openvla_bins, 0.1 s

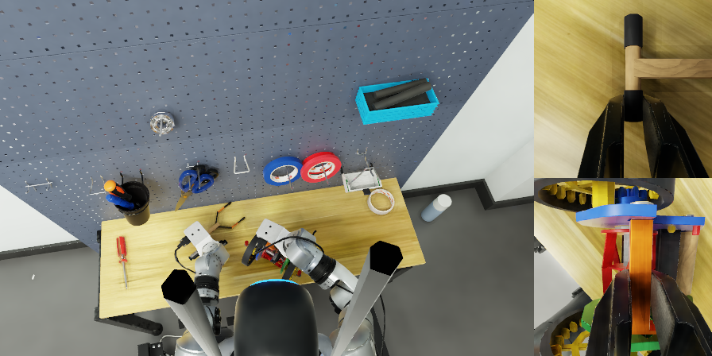R 29 196 1037, -32 26 91, 50 -77 40, 13. L -192 205 1130, -38 4 93, 75 -57 33, 11. Camera 1128, 1 -43 -90

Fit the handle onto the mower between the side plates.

128 128 128 128 128 128 0 128 128 127 128 128 128 0
